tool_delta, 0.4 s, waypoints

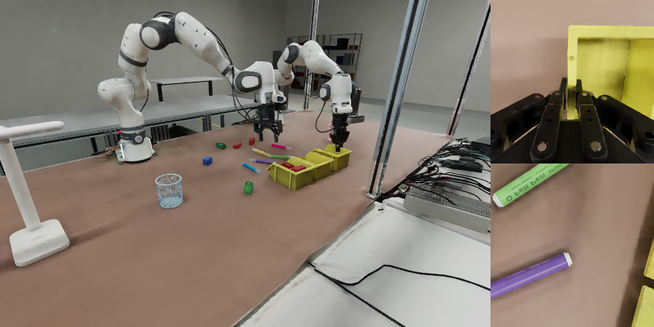R 111 379 1143, 9 99 -11, 79 -14 -60, 78. L 465 433 1186, 4 99 -16, -79 -7 -61, 10. Camera 505, 0 40 92, 100 0 0

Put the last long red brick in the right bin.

R556339477509502480499 L500500500500500500490
